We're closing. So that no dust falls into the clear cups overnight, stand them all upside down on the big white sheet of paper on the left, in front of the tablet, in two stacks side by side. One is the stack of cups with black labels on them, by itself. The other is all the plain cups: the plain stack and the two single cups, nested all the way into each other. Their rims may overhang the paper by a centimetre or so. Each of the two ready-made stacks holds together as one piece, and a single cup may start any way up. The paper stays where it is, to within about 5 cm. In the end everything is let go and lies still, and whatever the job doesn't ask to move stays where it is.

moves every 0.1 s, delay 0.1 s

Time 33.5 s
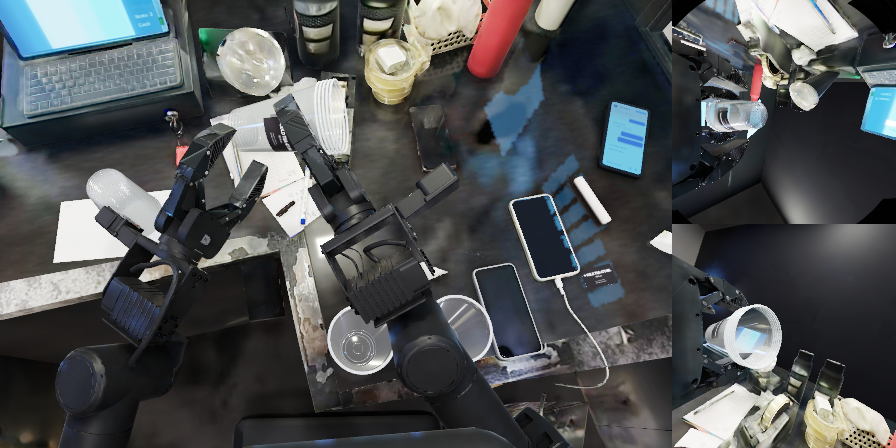C568 R486618342453494588525595520077e566652223 L474622337548486587473404500091e423648199

Re514497512 L510497516500501501460
Re518496516 L506497510500500500460
L502499505500500500465
L501499501501500500483e495499503
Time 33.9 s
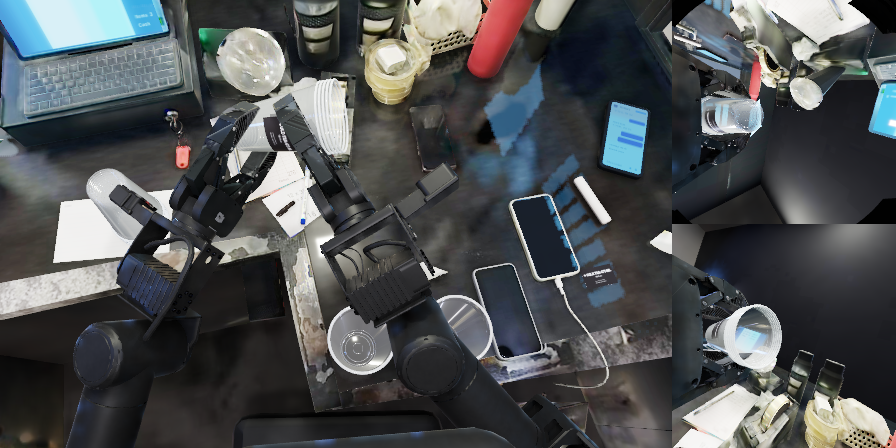C568 R486618342454494588525595520077e569651226 L477621341548487586473404500064e423649206

R498501498 L500500500500500500485e494498501
R498501498 L501500500500500501485
R498500498500499499531 L500499500500500501485
R498500497500499499531
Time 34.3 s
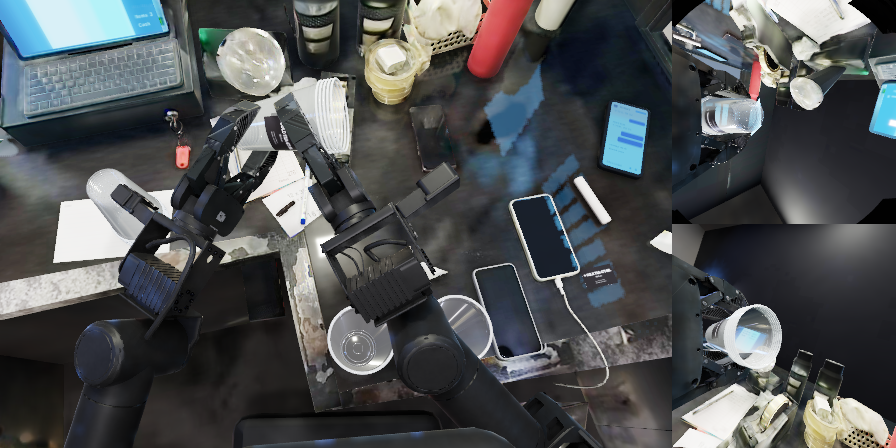C568 R486618342453494588526595520080e570651226 L477621342548487587473404500064e422649206

R502500495500500500526
R505501493500500500512e515497504
R510503485e524496498 L494500496501500503490
R513502478 L488502493500500506490e482492494
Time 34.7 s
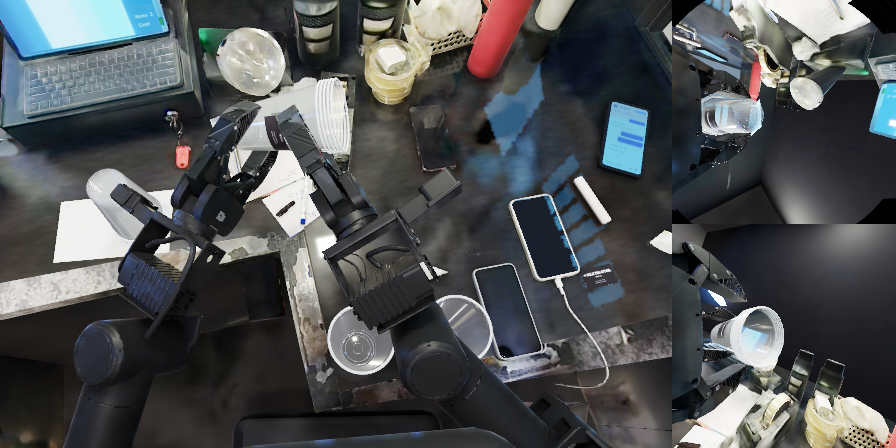C568 R488618339453494588526594520108e576650224 L477621341549487586475403500064e419647205

R521506469502498497500 L472506486499500513490e469484484
R528509465504497494500 L460508479499500518490
R538516464507495489500 L447510473500499523490
R543519464510492485500 L441512469499499527490
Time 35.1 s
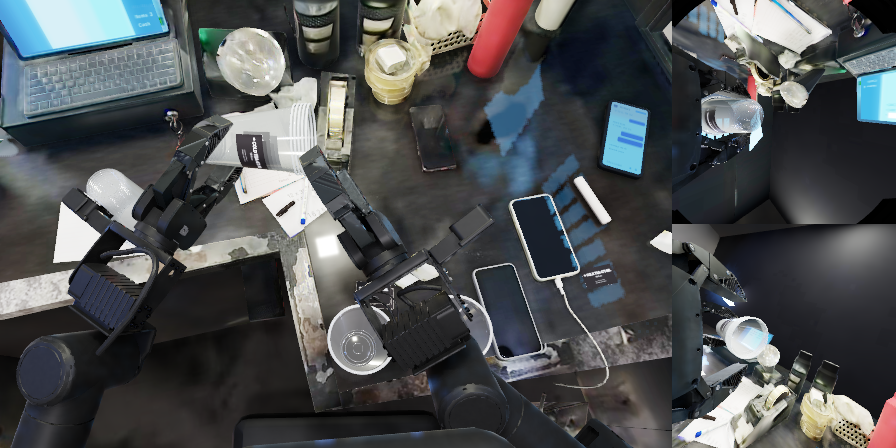C568 R497620325447492584532590529108e594642216 L462624334550499586499400500064e407639197

R549525465512491481500 L437513468498498528490
R551526465513490479500e571432476 L438513467498498528490
R552530464514489478500e561422484 L438514467499499528490
R552530464514488477500 L437513467499499528490
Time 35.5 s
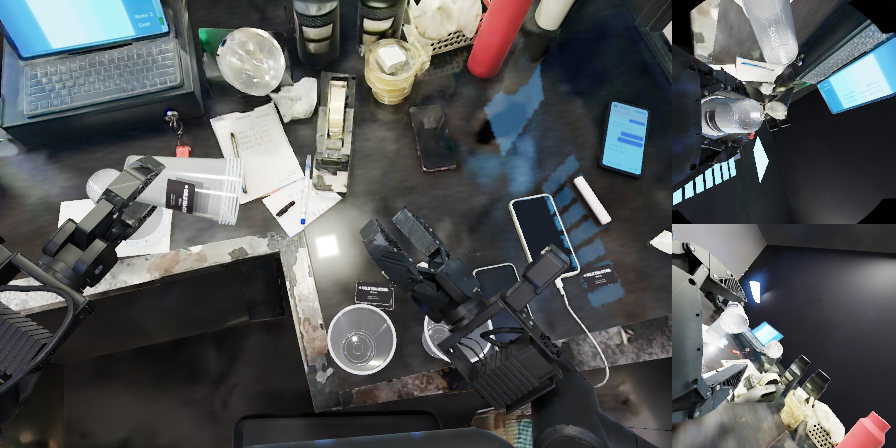C568 R517628309433492574548571552108e621618209 L437629321546519587538408500064e396623183

R550535463514488476500 L434513468498498528490
R547535460514487477500e524422532 L435512468498498528490
R544539457513487477500 L434512469498498529490
R540540454513487477500 L434513470498498529490e511489479
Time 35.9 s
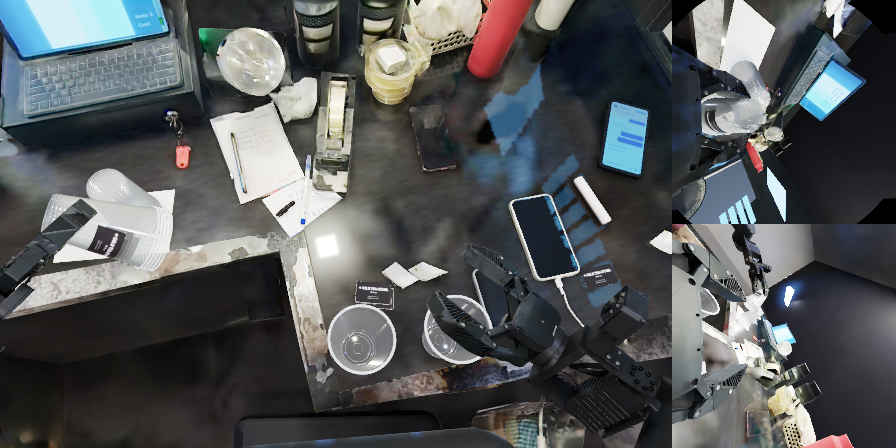C568 R536640294420500560555539574108e633589216 L411634309533537587573432501064e395613172

R537540455512488478500 L442514486499498530490e505495492
R536538457511489479500 L450514501499498531490
R530529466510491483500 L472515527499500530490
R525522474508493487500 L487516547499500528490
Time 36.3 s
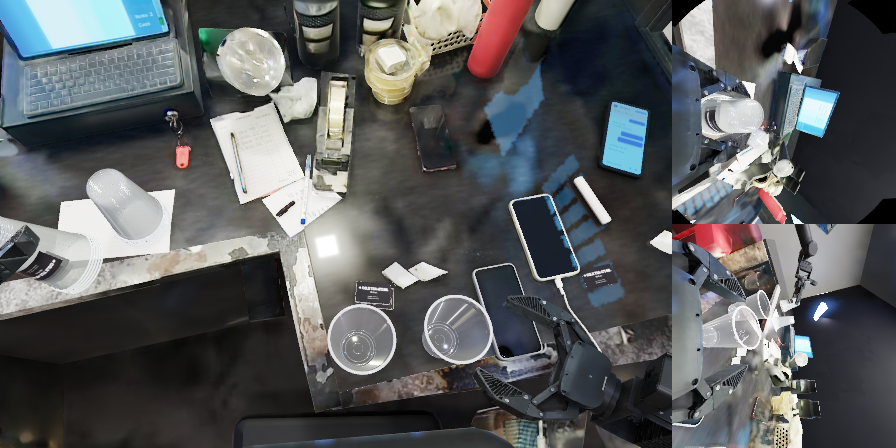C568 R550654276413516548549510586108e634579227 L389641310510548587596472505064e393610173

R517514484506495492500 L500514548499501521490
R511509491504497495500 L502513540499501516490
R504503497502499497500 L501509527499500511490e487502528
L502506517499500507490e493503518
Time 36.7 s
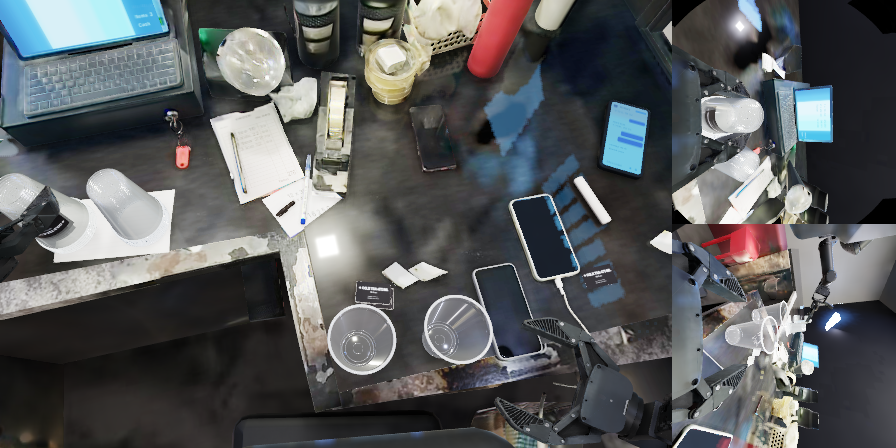C568 R554658271413521545546500589108e634577227 L389646326497550587600497505064e384609186

L501502508
L500501503
hold
hold
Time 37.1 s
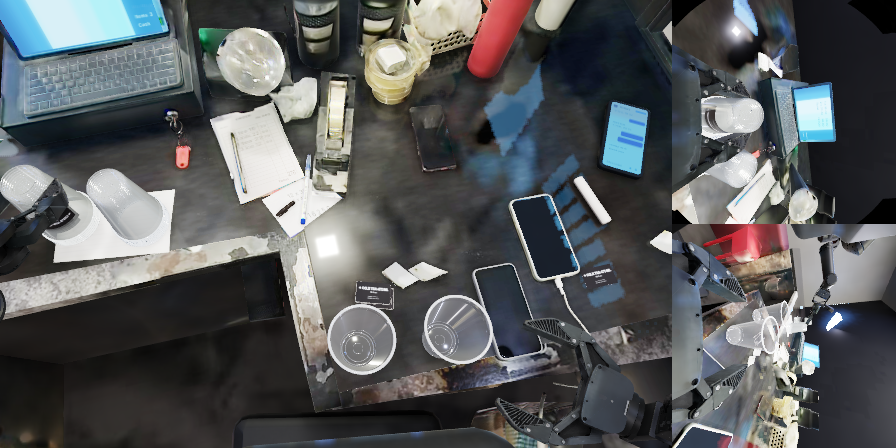C568 R554658271413521544545500589108e634577227 L390647328496550587600500505064e383610190

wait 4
R494501503 L500505499
R489503506 L500511499501500499490
R478504511 L501518498
R469505514 L500523498
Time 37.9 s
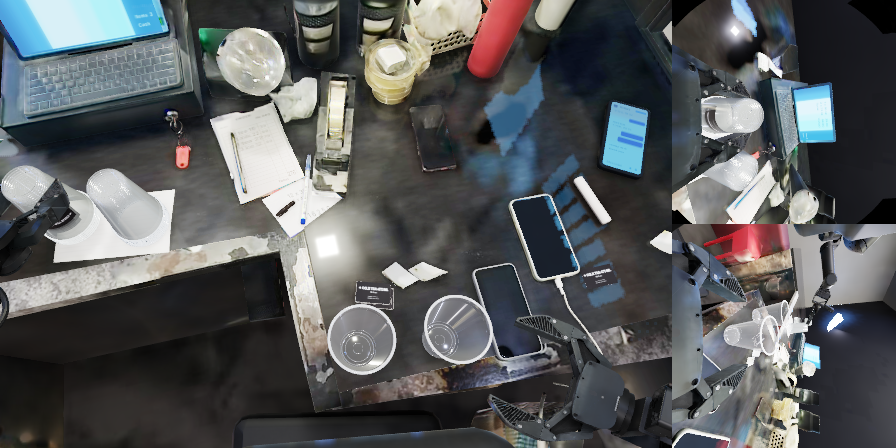C568 R550660273413522544545500589108e634580224 L389650328496548587600500505064e384611189

R467503515501501502500 L501518498
R470502515e500529469 L501512498
R480500513501501502460 L501504500500500500516
R488497510501501502460 L501502500500500500516
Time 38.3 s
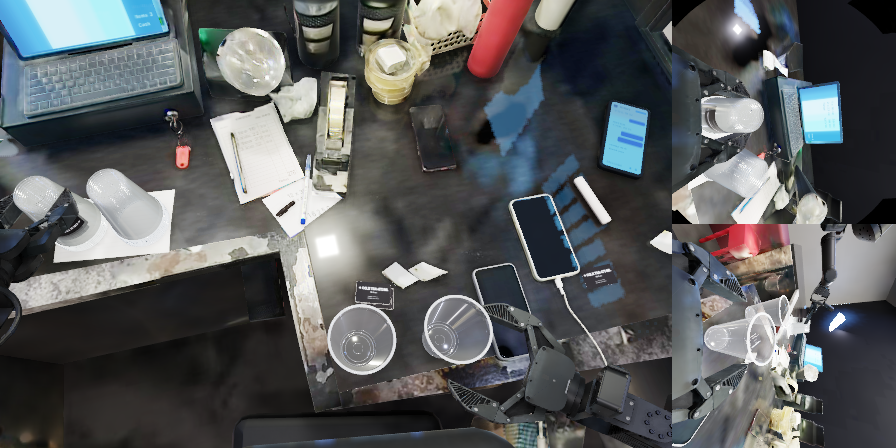C568 R538662278412521544545500590104e634587217 L389655328496549587600500505066e384612189

R495498506500501501460 L500500500500500500513
R498498502500500501474 L500501499500500500506
R500500501500500500483 L501498497
R501500501500501500483 L501494494
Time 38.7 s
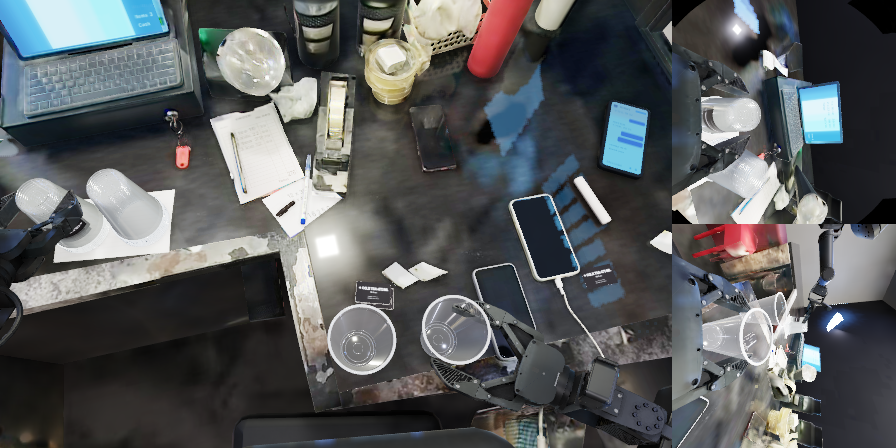C568 R536662279413520544545500589080e634590215 L389654328496548587600500505079e385612188

R500495502499501501483 L502485488500500499500
R498489502 L503478483
R495477509497502505490 L513468485501500493512
R491468515495503509490 L523461488502500488512
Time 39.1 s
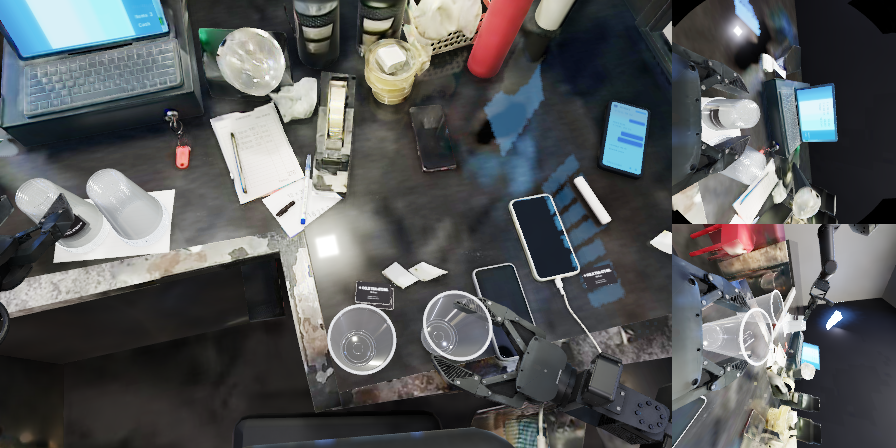C568 R536657282413518546547504588080e634589216 L392646322498549587600495505082e387612185

R484465528490506515490 L535458499504499481509e508515502
R478465540486509521490 L545458509505499475500e506521513
R475464547486511524490 L552458517507499472500
R474464550487512526490 L554461519507499471500
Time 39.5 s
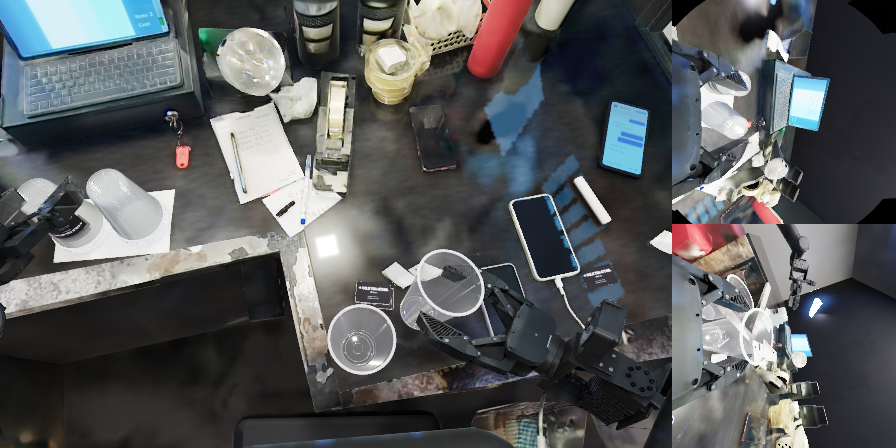C568 R529645296416506554552534578080e631597212 L409629324512542590592461506091e389618187

R472464549487512526490e471569482 L558465518506500470500
R469465547487511526490 L560467517506500469500
R468465546487511526490 L565475512506500468500
R467466544486511526490 L568482508505500468500
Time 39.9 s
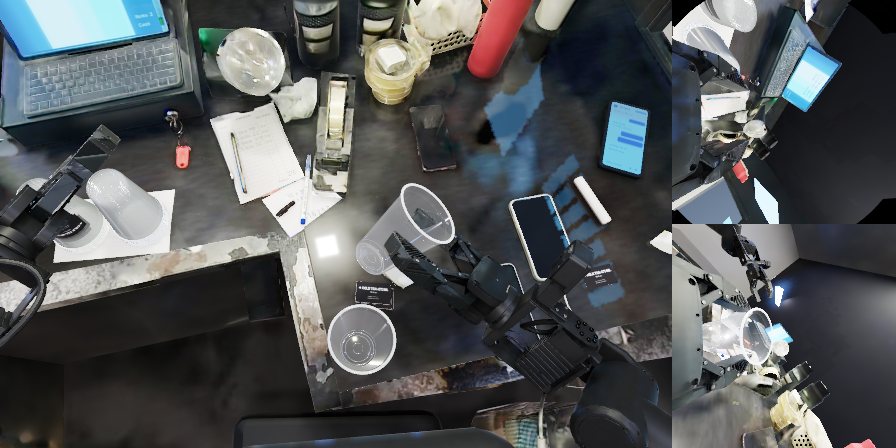C568 R518634316428490569546567558080e617623207 L432616331525526593565424503091e396628194

R465466543486510526490 L572492501505501468500
R465467542486510526490 L574498497506501468500
R467470541486510524490e425546518 L573504494505501468500e576538489
R468471538487510523490e422536519 L570505493505500470500e573526486
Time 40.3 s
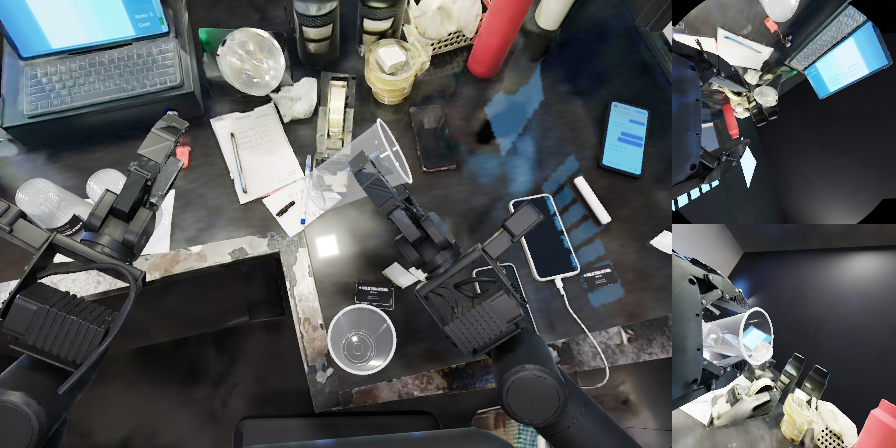C568 R505622334446484582526590535080e594643214 L460615330531506595526403497091e416643194

R474476532489508520490 L557505494504500475500
R477480525491506517490 L548508494502501479500
R486487517494504511490 L530506496501501486500
R489492510496502507490e489500518 L520504497500501492500e497500501
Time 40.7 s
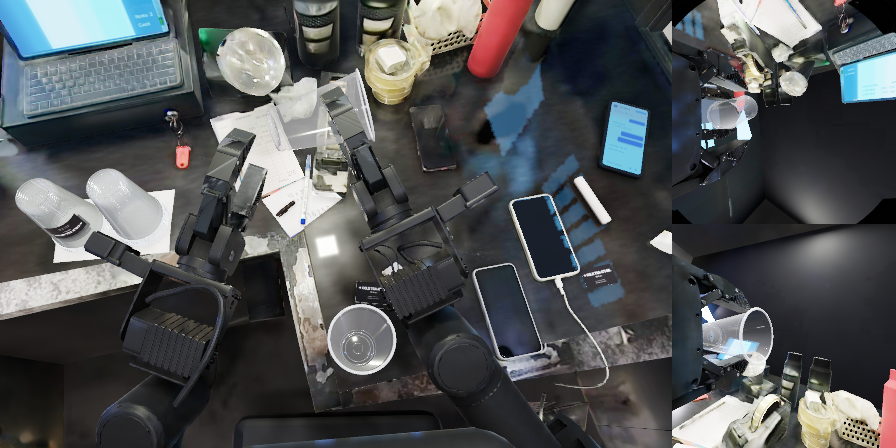C568 R497614345458483589506597521080e573651221 L479616328531492595496400493091e435648190

R496498506498501503490e502498514 L508501499500500497500e487499504
R495499500 L507500499
hold
hold
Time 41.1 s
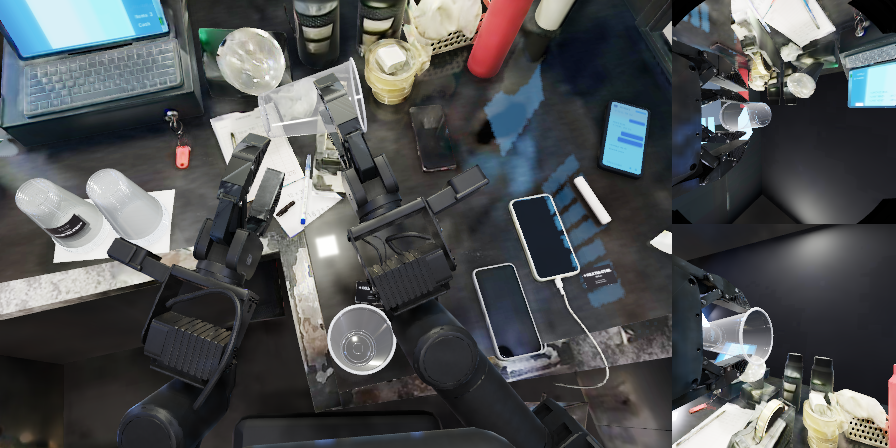C568 R496613346459483590504598520080e571651225 L481616328531491595494400493091e435648191

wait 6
L502500505
L503499510
L506497520e492507529
Re511496511 L509496529500500499500e491508540
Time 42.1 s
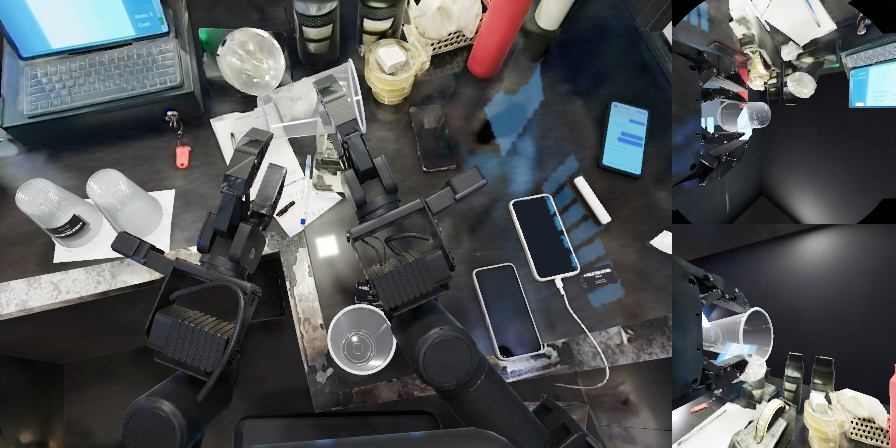C568 R496614346459484590504598520080e572651225 L482617332530492595494400493091e435650196

Re514495513 L511495529
R498498500 L510495526
R499498500 L506496518501500499460e492501527
L504497511501500499460e485499521
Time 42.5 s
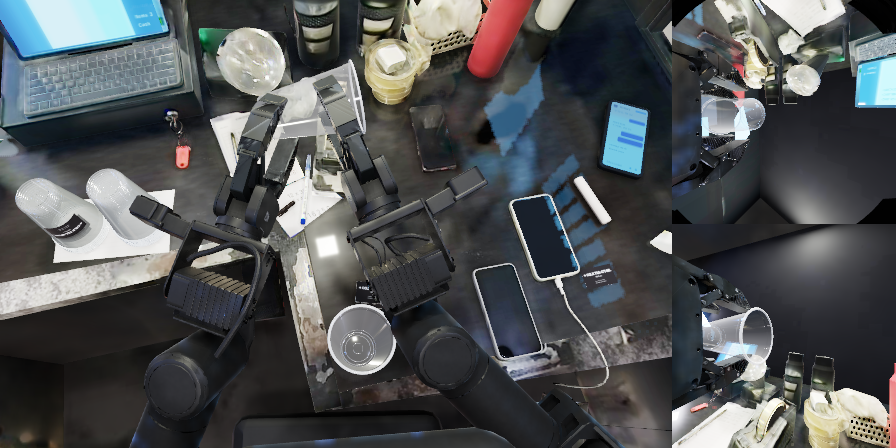C568 R496614346459484590504598520080e575650228 L485615342530491595492401492084e434652208

Re505498506 L504499505500501500465
Re505498506 L503498501500501500483
R497500499 L500498500500500500485
R497500499 L500498500500500500485
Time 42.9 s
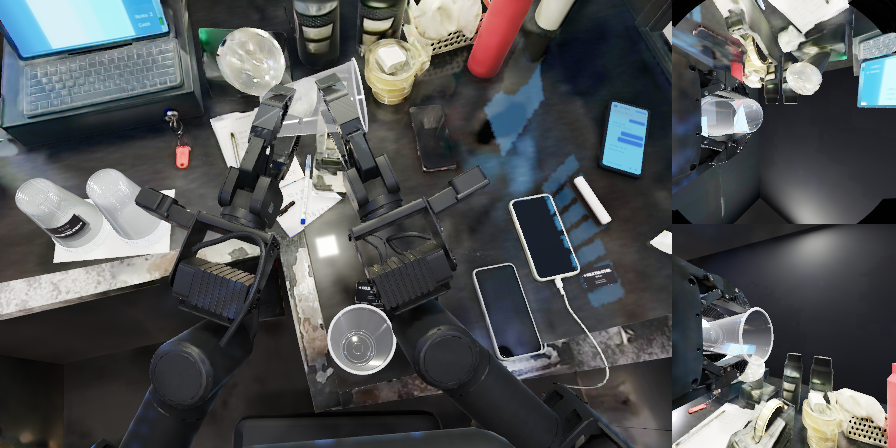C568 R497613347460483590504598520080e576649229 L486615344530491595493401493064e431652212

R497500498500500500528 L500498500500500500485
R498501498500500500528
R500501495500499500524
R504501493500500500512e511497500 Le488497506
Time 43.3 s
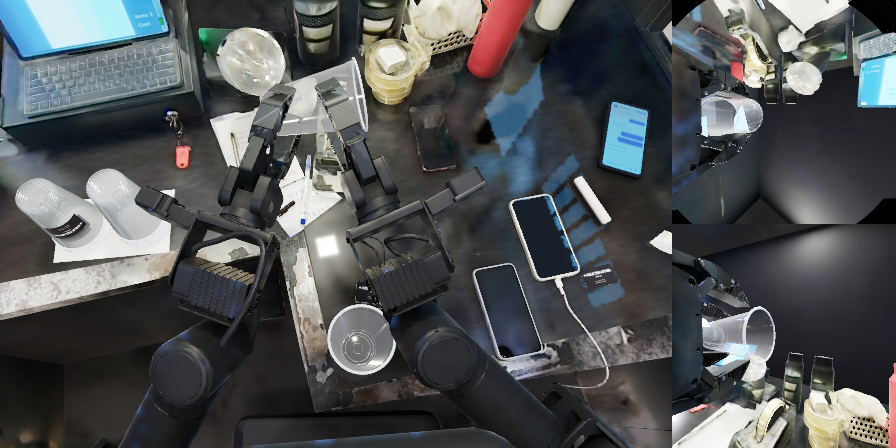C568 R496614346459483590504598520105e577649228 L486615344531491595493401493064e430651212

R508502483500500499500e517497491 L496499499500500502490e480495507
R509503475 L494499497499501505490
R515510466503498496500 L482499495497500512490
R519514459506496493500 L472498493496500518490
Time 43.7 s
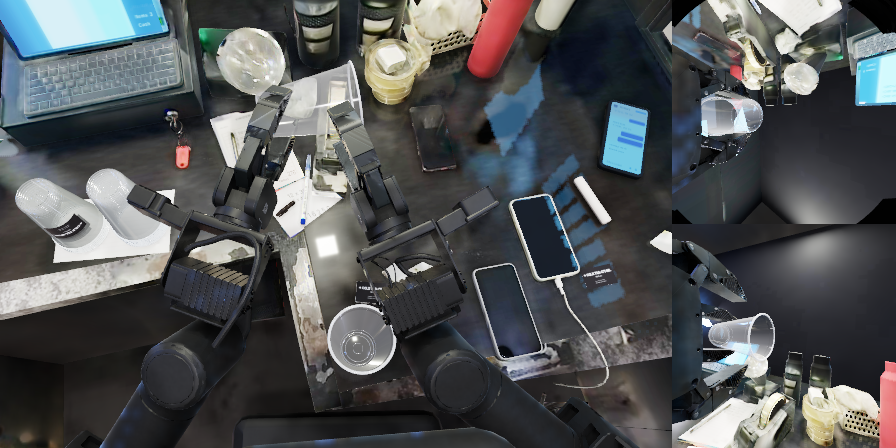C568 R500615336458482589506597522108e587646222 L483616343531496595502400496064e421648214

R521523455510492485500 L461496491496500524490
R521527454513490480500 L456497490495500528490
R521531456515489476500e556459475 L452495489495500529490
R519531457516488476500e548457480 L453495489495500529490e449458495
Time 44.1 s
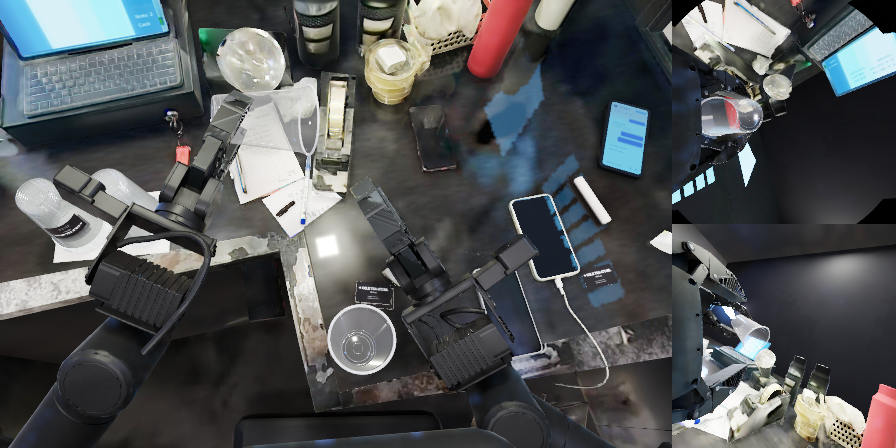C568 R507624317441479578526587542108e608634212 L466615339530515594539408503064e401636214

R521532459516489476500 L453496489495500530490e455454493
R520533459517489475500 L452496489494500529490
R517533458517488475500 L452496489494499530490
R516534458516488476500 L452497489494499530490
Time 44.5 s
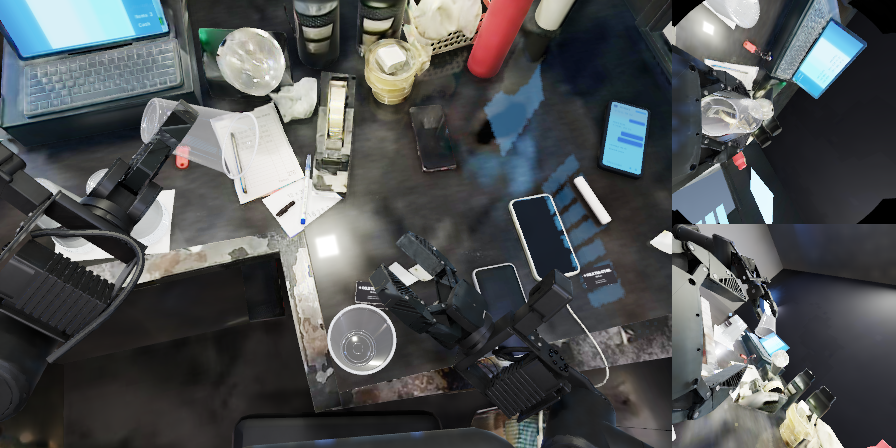C568 R514636299422486561543560568108e623617208 L446615335519534592575434509064e383617212

R514533457516489476500 L454499490494500529490
R513533457517489476500 L452499491494500530490
R513532458516489477500 L453502494494499528490
R513531461515489478500 L456503496495499526490
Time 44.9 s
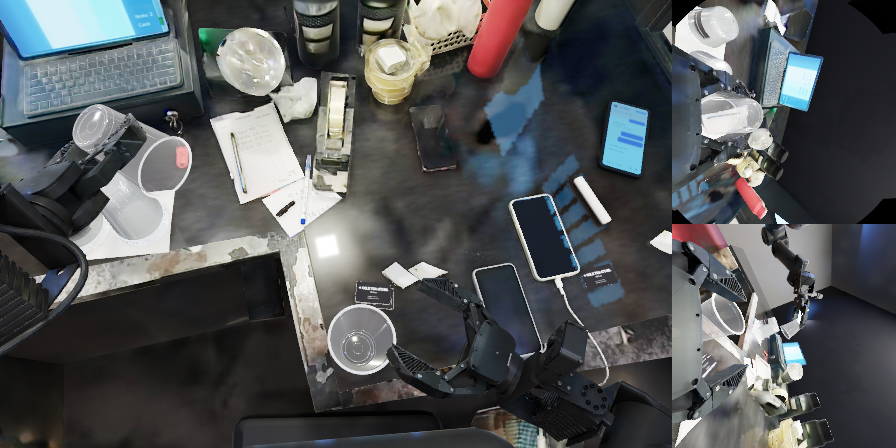C568 R519649281411502546545525586108e630603209 L428615331502546589595472513064e376603209

R510524467512491482500e507477505 L465504498496500521490
R508519474510493485500e505481505 L472504500496500516490
R505513483507495490500 L481503500497499511490
R503507490504497495500 L487501500499499507490
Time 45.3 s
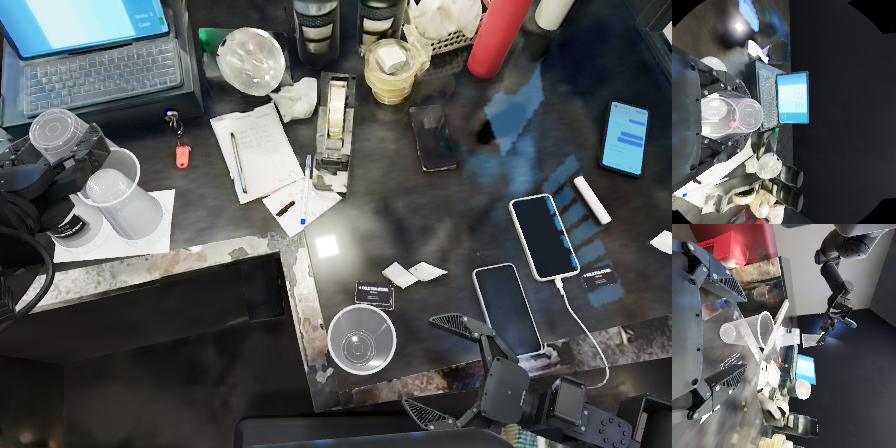C568 R522657269408516537537502593108e633595211 L416617331490549586599497514064e375599209

R501503496502499498500 L494501500499500503490
L498501500
hold
hold
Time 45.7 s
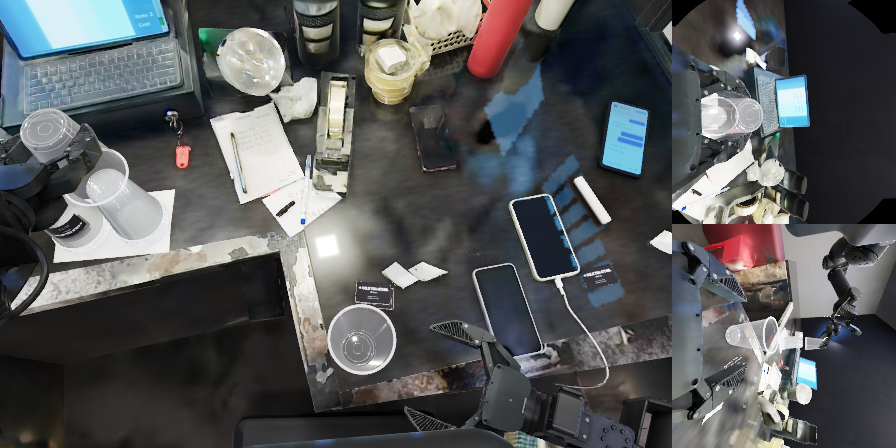C568 R522658268408517536537500593108e632595211 L415617331488549586599500514064e375598209

hold
R494501503 L500506500
R488502505 L500511499
R475500509 L500520499
R466501512 L501526499501500500490
R464499513 L502534498
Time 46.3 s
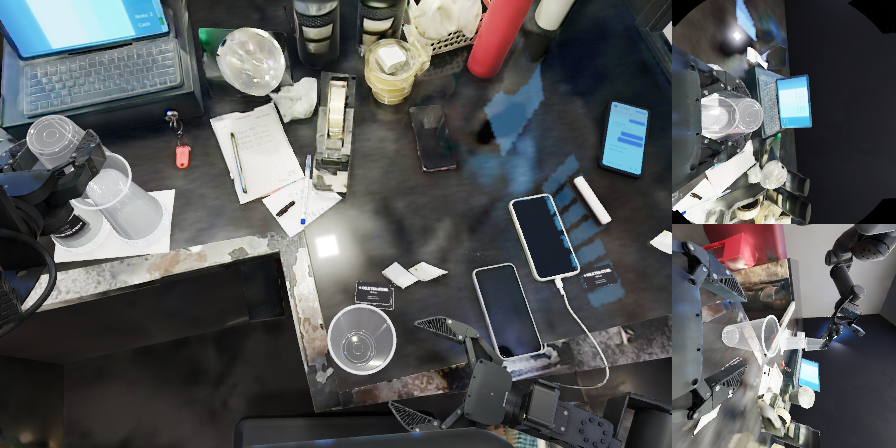C568 R514661271409519536536500593108e630603208 L414623332487548587599501514064e375601207

R467499513 L503539497
R477498510501500502460 L502541497
R485497506501500502460 L500541498
R493500503500500501460 L501536498
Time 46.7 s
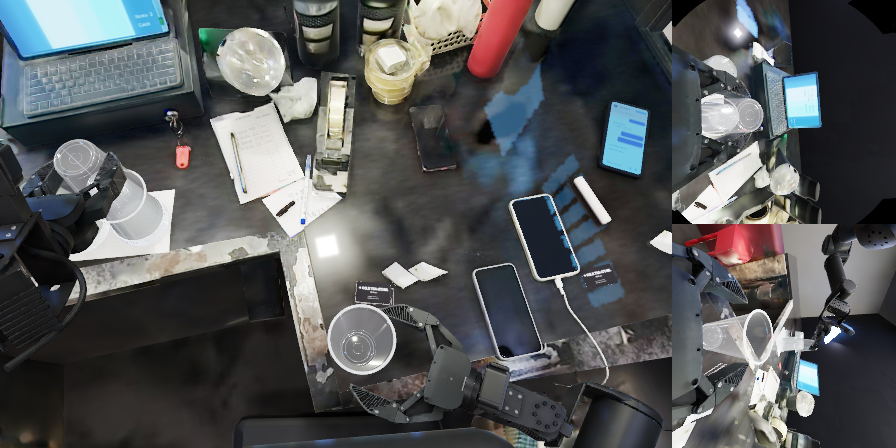C568 R504661275408517536537500593089e625614205 L414638331488547587599501514064e377605204

R498500501500500500473 L501531498
R500500500500500500484 L501522499
R500500500500500500484 L500514499
R499494501499500501484 L500506500500500500516
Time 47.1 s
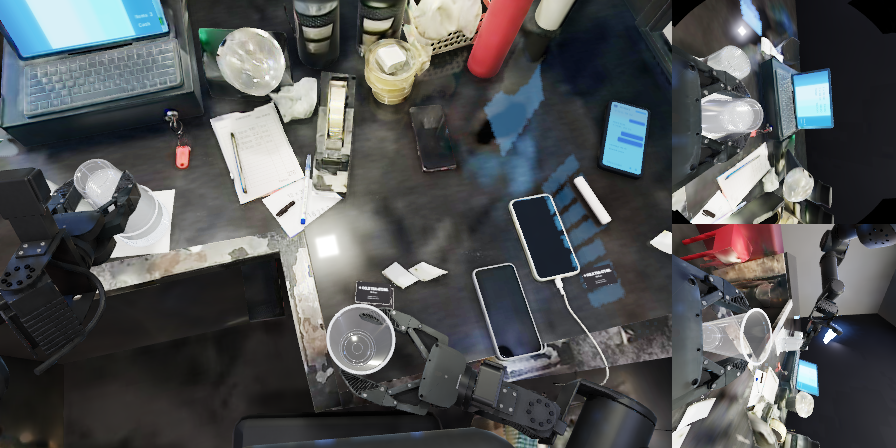C568 R504661275408517536537500593079e624614205 L415647331488548587599500514064e378607204

R499489501 L500503500500500500516
R498473504498501504490 L500500500500500500513
R497462507496503507490e505491499 L500500500500500500506
R493450514491505515490e499501495 L500497498
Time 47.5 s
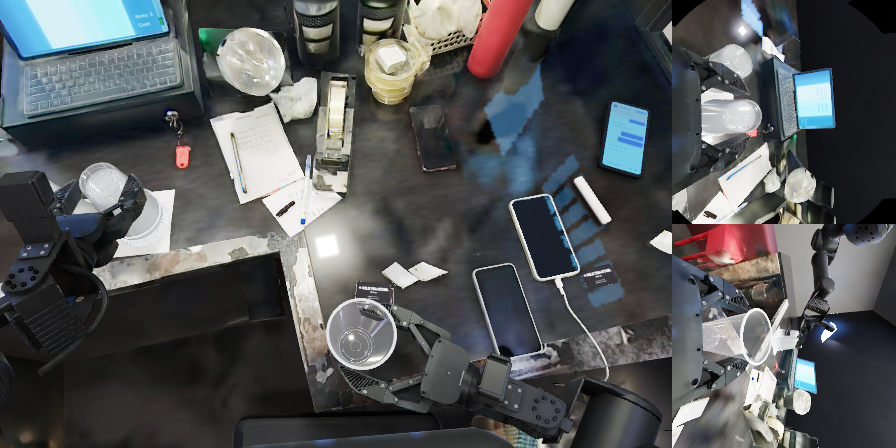C568 R503652277408513538539506592079e625614205 L415648331488549587599501514079e378607203

R491444520486507521490 L501494496
R489448527485507524490 L502486490e504505488
R488454532486508525490 L503480486500500499500e506505484
R487467540485509525490 L511471486503501493512
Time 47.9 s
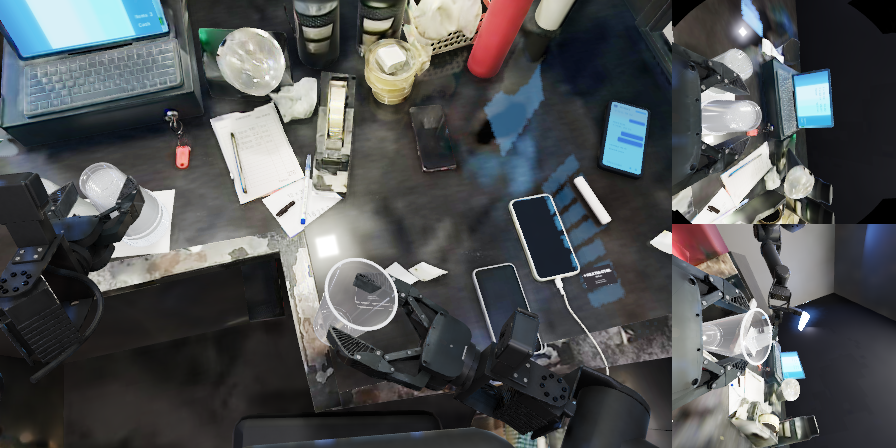C568 R499632288412492547541539582079e619621204 L415643327488549586599500513079e380609199

R487476546484508526490 L519466487506501488512
R487484553484508526490e445552501 L528473497508502481509
R487488556485509526490e438549504 L535481507510503475500
R489489559484510526490 L537487512511503473500
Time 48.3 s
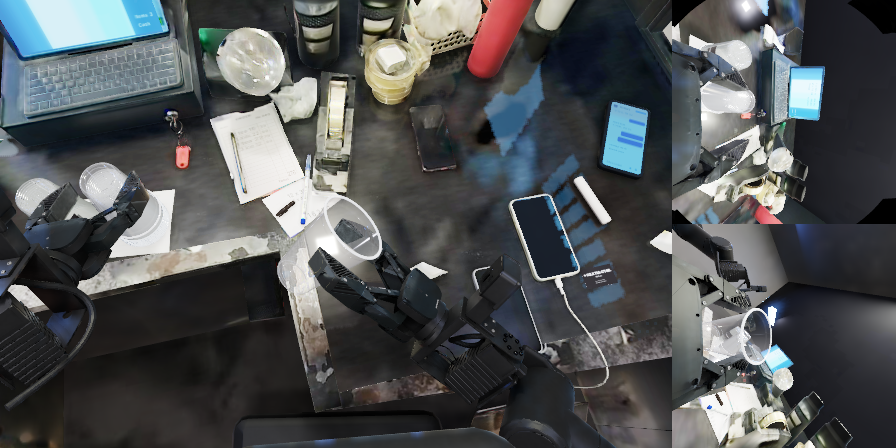C568 R495626309426474562529571564079e600639205 L426632326503541591596473509091e385615193

R487491558484509526490 L538490514511504472500
R487490555485508525490 L538492513511504472500
R488491553485508524490 L538493511511503472500e536540499
R490491544488506519490 L540496505510503472500e544540494
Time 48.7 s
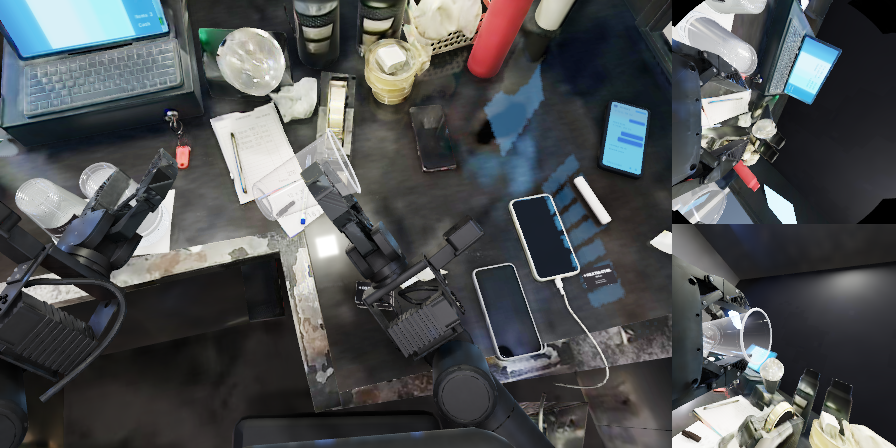C568 R491623332447467578506590543079e577650211 L443627330522520596577436496091e396627191

R491493535491505516490 L541497501510504471500
R495495523494504511490 L541500496511504471500
R496497515496502506490e497499519 L541503492510503472500
R498498507498501503490e512498520 L540505490509503473500
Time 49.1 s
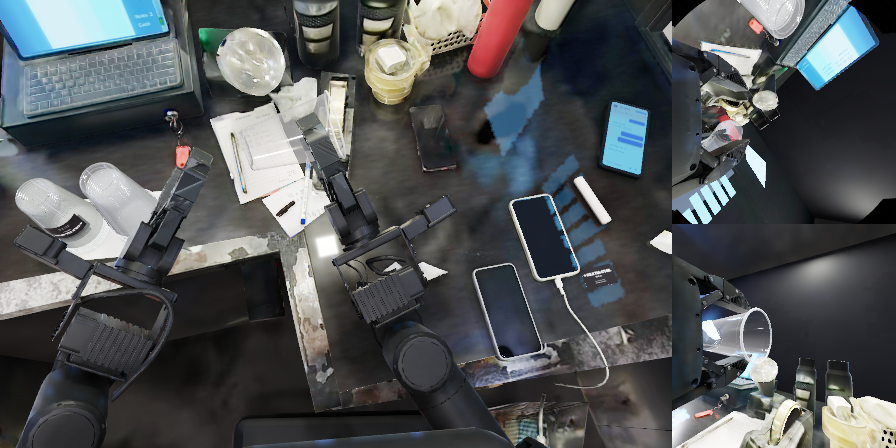C568 R490622343457467584492594533079e565652216 L459625329530493595544412480091e414639187

R496497501 L538505490509503474500
R497499499 L531506492506503479500
L526506493505503484500
Re513497513 L516502496504501489500
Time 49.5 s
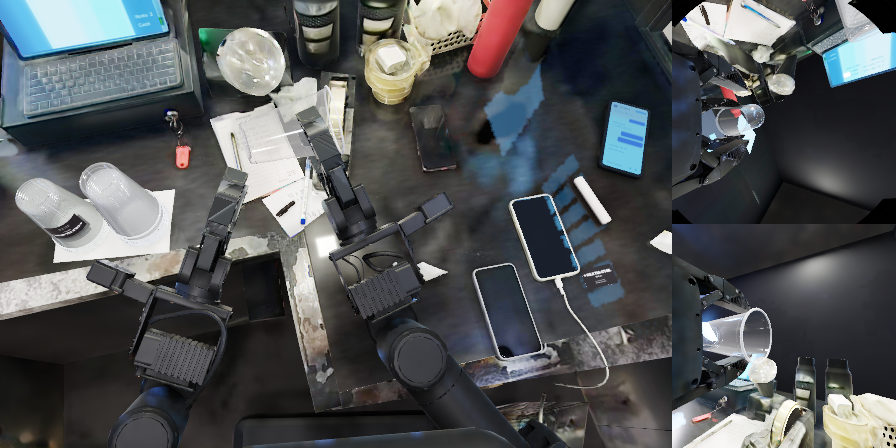C568 R489621343457466584492594533079e568652221 L472626325529473592514406468091e428644184

Re516496516 L510503498502501493500e495501505
R496498499 L504500499501500496500e488500506
R497498499 L504501500
L503500500
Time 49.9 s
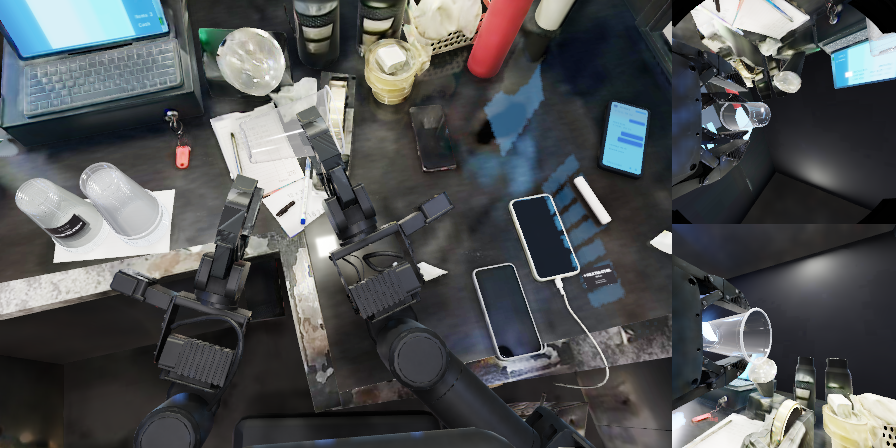C568 R489621343457467584492594533079e571651224 L474627324527470591508406467091e429645185

hold
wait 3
L501498505
L502497510
L506493519e496508523
